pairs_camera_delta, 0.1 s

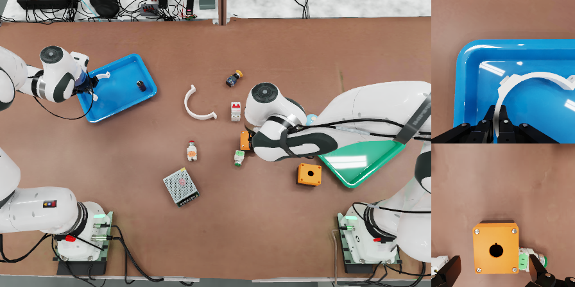R 140 -28 1036, 3 35 94, -2 94 -35, 89. L -567 -238 1194, -10 14 99, 88 -46 15, 8. Camera 1064, -3 -35 -94

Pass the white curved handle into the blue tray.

R: position x=+2 y=+9 z=+24 rotation rx=+0.0 ry=+0.0 rz=+0.1 grip=+1 | L: position x=+2 y=+2 z=+10 rotation rx=+0.1 ry=-0.5 rz=-0.8 grip=-8
